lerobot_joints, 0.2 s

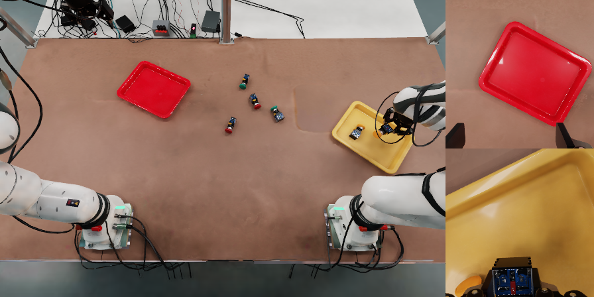R joints -19 0 -11 -153 7 154 27, 363 -734 92, 1 1 -100, -88 -47 -1, 38. L joints -8 2 2 -95 -1 105 -7, 605 465 430, 11 -4 -99, 1 -100 4, 88. Camera -76 14 1034, 34 1 -94, 1 -100 -1
{"right_j1.pos": -19.0, "right_j2.pos": 0.3, "right_j3.pos": -11.3, "right_j4.pos": -153.2, "right_j5.pos": 6.5, "right_j6.pos": 153.9, "right_j7.pos": 26.8, "right_grip.pos": 43, "left_j1.pos": -7.8, "left_j2.pos": 1.7, "left_j3.pos": 1.6, "left_j4.pos": -95.5, "left_j5.pos": -0.7, "left_j6.pos": 104.8, "left_j7.pos": -6.8, "left_grip.pos": 100}

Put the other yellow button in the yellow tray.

{"right_j1.pos": -19.0, "right_j2.pos": 11.1, "right_j3.pos": -10.0, "right_j4.pos": -150.2, "right_j5.pos": 11.2, "right_j6.pos": 161.0, "right_j7.pos": 22.9, "right_grip.pos": 0, "left_j1.pos": -7.8, "left_j2.pos": 1.7, "left_j3.pos": 1.6, "left_j4.pos": -95.5, "left_j5.pos": -0.7, "left_j6.pos": 104.8, "left_j7.pos": -6.8, "left_grip.pos": 100}
